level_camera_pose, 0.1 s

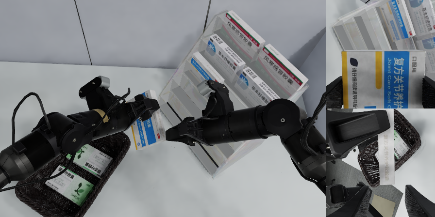R 53 570 267, -75 64 15, 66 69 30, 40. L -25 602 341, 59 59 55, 70 -71 1, 78. Camera 897, 3 86 50, 100 -4 0
R513643317425564515566569530040 L494650335559559555570429501078

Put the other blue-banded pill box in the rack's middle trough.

R513643317425564515566569530041 L494650335559559555570429501076
